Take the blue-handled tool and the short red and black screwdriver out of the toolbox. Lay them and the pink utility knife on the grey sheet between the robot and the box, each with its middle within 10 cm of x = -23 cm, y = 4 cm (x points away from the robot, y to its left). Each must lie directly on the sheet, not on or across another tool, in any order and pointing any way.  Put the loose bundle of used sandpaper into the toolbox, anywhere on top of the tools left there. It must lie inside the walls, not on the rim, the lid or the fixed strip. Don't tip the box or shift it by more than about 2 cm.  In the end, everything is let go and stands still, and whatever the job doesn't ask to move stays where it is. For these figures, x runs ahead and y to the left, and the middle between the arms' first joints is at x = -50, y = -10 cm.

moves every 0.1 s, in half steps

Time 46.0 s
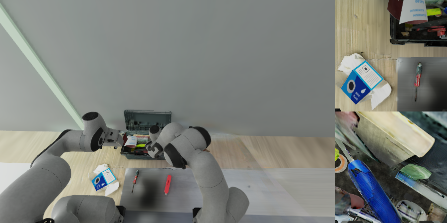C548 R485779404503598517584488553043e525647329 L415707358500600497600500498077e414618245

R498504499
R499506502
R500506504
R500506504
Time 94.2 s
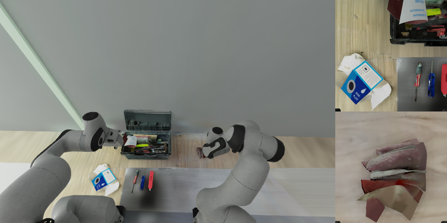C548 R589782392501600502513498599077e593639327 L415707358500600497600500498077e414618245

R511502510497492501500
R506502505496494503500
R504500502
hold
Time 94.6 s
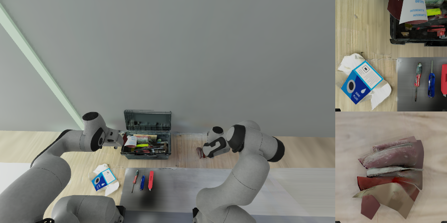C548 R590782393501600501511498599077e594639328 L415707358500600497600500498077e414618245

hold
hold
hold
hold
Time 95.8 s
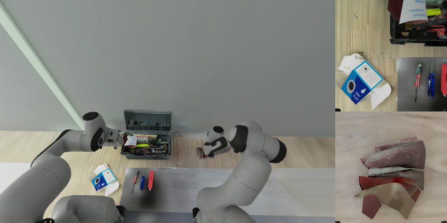C548 R590782393500600500509500600077e595640328 L415707358500600497600500498077e414618245

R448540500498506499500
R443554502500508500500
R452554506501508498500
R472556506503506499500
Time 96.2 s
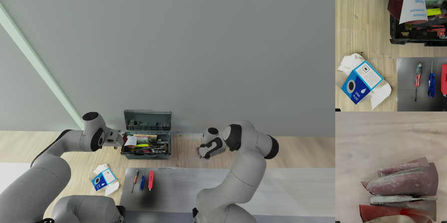C548 R581789392498600498511502599077e593644332 L415707358500600497600500498077e414618245

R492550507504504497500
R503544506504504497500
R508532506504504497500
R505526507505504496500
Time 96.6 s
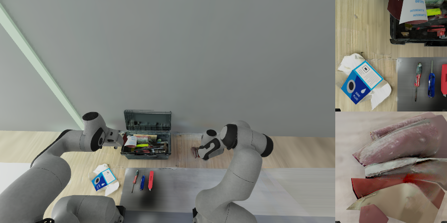C548 R581795392498600497512503599077e592649336 L415707358500600497600500498077e414618245

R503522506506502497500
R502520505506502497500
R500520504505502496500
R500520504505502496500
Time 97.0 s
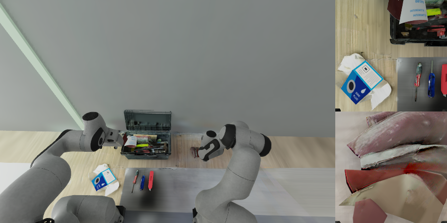C548 R581798392498600497512503599077e592651338 L415707358500600497600500498077e414618245

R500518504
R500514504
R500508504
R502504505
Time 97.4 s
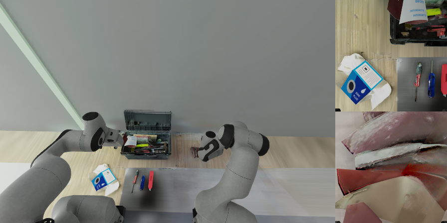C548 R581800392498600497512503599077e591652339 L415707358500600497600500498077e414618245

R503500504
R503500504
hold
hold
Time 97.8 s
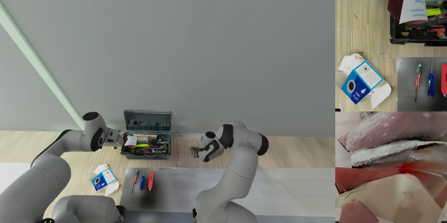C548 R581800393500600499513501599077e590653340 L415707358500600497600500498077e414618245

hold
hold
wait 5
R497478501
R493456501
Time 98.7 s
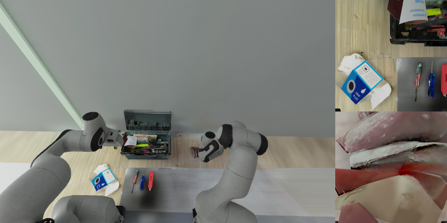C548 R581800393500600499513501599077e590652340 L415707358500600497600500498077e414618245

R468450501499496502500
R448446500499494502500
R450452492497494501500
R451470486496494498500
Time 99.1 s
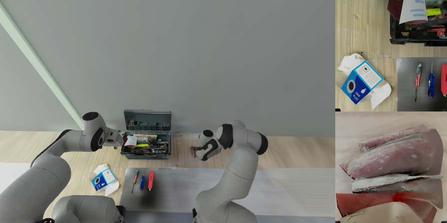C548 R575796396498600501510499599077e588651339 L415707358500600497600500498077e414618245

R457484482495494497500
R462492482495494497500
R470494484495496497500
R482500486
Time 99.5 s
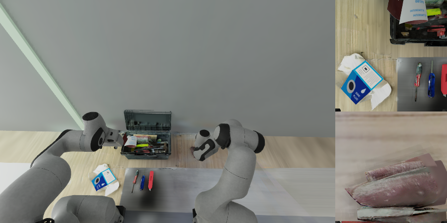C548 R568796395498600501507499600077e585650340 L415707358500600497600500498077e414618245

R494506486
R500512487
R502518488
R499520488
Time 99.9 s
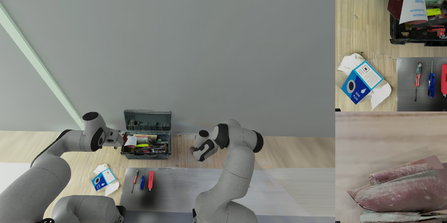C548 R568798394499600500507500600077e584651341 L415707358500600497600500498077e414618245

R497522494
R497518496
R496514498
R496512498
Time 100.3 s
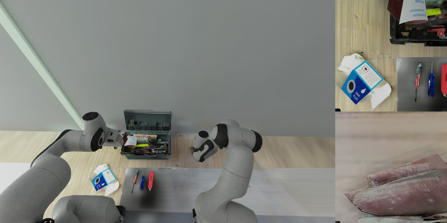C548 R568799394499600499507501600077e584652341 L415707358500600497600500498077e414618245

R498510499
R498508499
R499506502
R499504502
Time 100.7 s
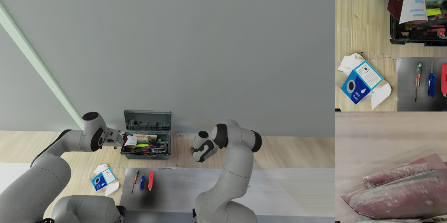C548 R568800393499600499507501600077e584652342 L415707358500600497600500498077e414618245

hold
hold
hold
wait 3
R500500500500500500495
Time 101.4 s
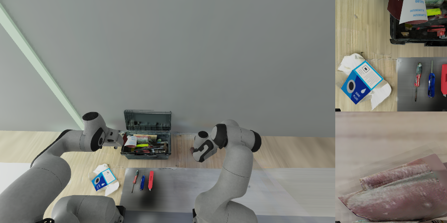C548 R568800394499600499507501600075e584653342 L415707358500600497600500498077e414618245

R500500500500500500495
R500500500500500500491
R500500500500500500491
R500500500500500500495
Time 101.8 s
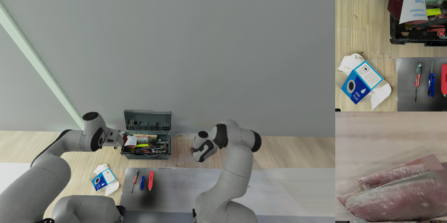C548 R568800394499600499507501600063e584653342 L415707358500600497600500498077e414618245

R500500500500500500491
R500500500500500500495
R500500500500500500491
R500500500500500500495
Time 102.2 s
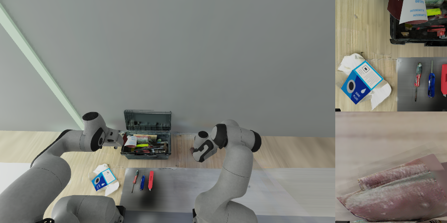C548 R568800394499600499507501600062e584653342 L415707358500600497600500498077e414618245

R500500500500500500495
R500474500500500500495
R500448500500500500506
R500414500
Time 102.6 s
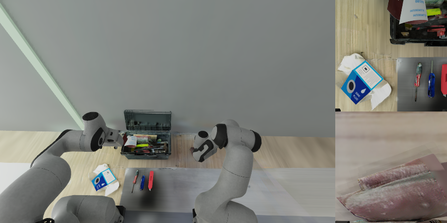C548 R568800394499600499507501600062e584652342 L415707358500600497600500498077e414618245

R502382496
R504394488
R508420477
R507450470
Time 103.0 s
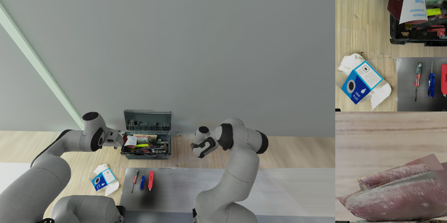C548 R568788397500600502508498600062e585645336 L415707358500600497600500498077e414618245

R503474468495498502500
R500482470495498502500
R500482475
R500480482
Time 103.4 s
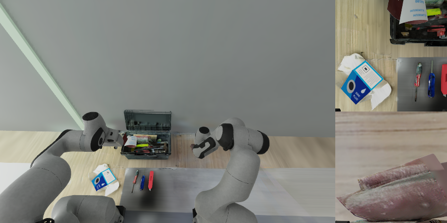C548 R568787395500600500508500600062e585643335 L415707358500600497600500498077e414618245

R504480488
R503484495
R501492498
hold
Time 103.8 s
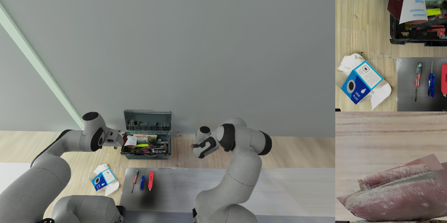C548 R568784393500600499507501600062e585640333 L415707358500600497600500498077e414618245

R499506502
R499508502
R498506504
R498506504
R498506504
R498506504
R498506504
R498506504
R495488506499514502500
R490468506499528502500
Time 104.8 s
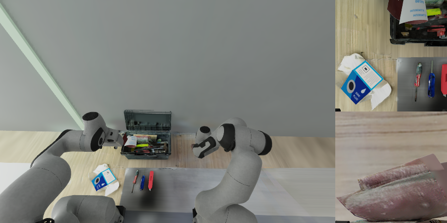C548 R568784393499600499510501599062e585640332 L415707358500600497600500498077e414618245

R485446508497540501500
R485424508498548499500
R487408507499552497500
R491402504500554496500
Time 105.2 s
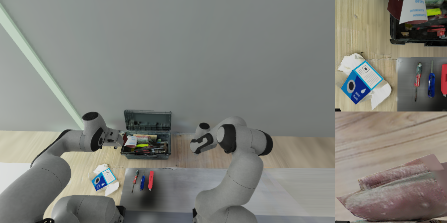C548 R564777396497600498532503595062e583636329 L415707358500600497600500498077e414618245

R490404497498554495500
R487408491497556496500
R479412489497556496500
R473416491499556497500
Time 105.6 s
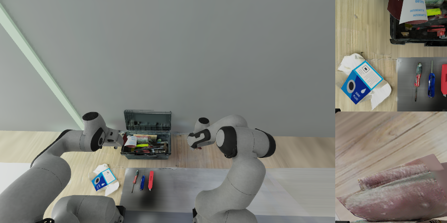C548 R561765398496600497556505582062e578629323 L415707358500600497600500498077e414618245

R459424492499556497500
R445430494500556500500
R427446493500550500500
R415460494502544501500
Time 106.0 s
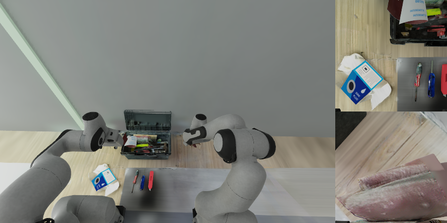C548 R553758398493600497574507567062e574626319 L415707358500600497600500498077e414618245

R415470494502538501500
R414480496502534501500
R416484501504532502500
R413484506505530503500
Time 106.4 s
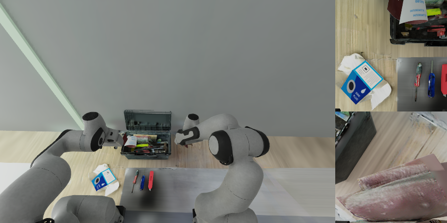C548 R539756397491600498584509554062e569625319 L415707358500600497600500498077e414618245

R439486509505524503500
R437488512505524503500
R431490516505526503500
R418492518504528505500
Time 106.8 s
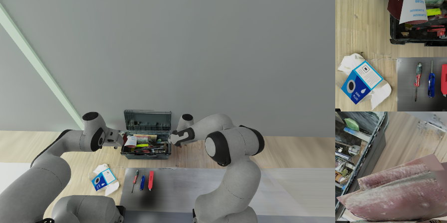C548 R526754397489599500590510543062e565625319 L415707358500600497600500498077e414618245

R434496518504522505500
R429500519504524505500
R425504522504526505500
R415508525503530506500
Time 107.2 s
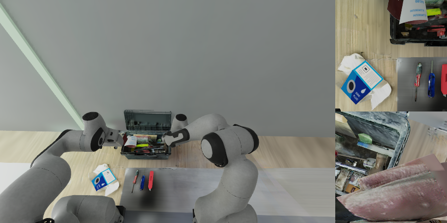C548 R515753397487599502593511534062e561625320 L415707358500600497600500498077e414618245

R433508524504522505500
R429510524503522506500
R426508525503526506500
R415508525503530506500
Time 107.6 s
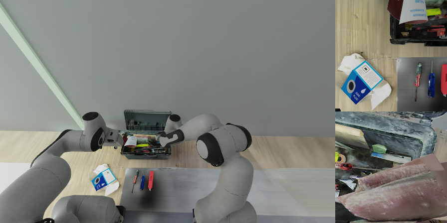C548 R504753398485599504596513524062e557627322 L415707358500600497600500498077e414618245

R433508524504524505500
R426506525504522505500
R423506525503524506500
R413506529505528507500
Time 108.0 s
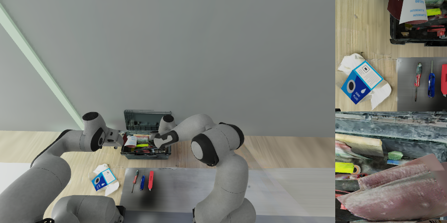C548 R492753399484598506598515514062e552629323 L415707358500600497600500498077e414618245

R432506526504522505500
R428516525504522505500
R423524525504524505500
R421528526506526505500
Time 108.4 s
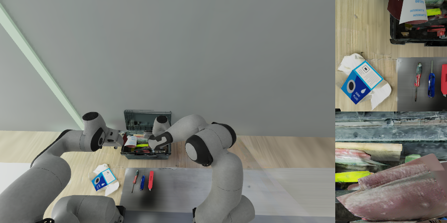C548 R481754400482598509598518504062e546632325 L415707358500600497600500498077e414618245

R428552525504520505500
R440574525505514503500
R459572526504510502500
R470584527504508500500
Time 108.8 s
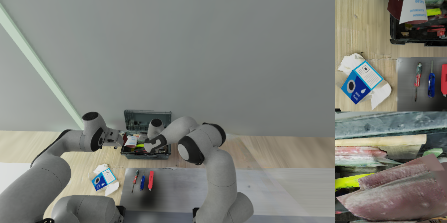C548 R473761399481598509598519499062e540638328 L415707358500600497600500498077e414618245

R473586526504506500500
R477572526506504501500
R476568524507502499500
R478560525507502499500
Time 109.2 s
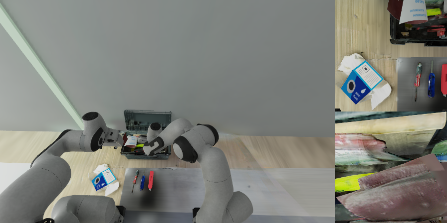C548 R470774400481598509598520497062e535646334 L415707358500600497600500498077e414618245

R481550524507502499500
R483544523507502499500
R486538522507502499500
R489528521507502499500
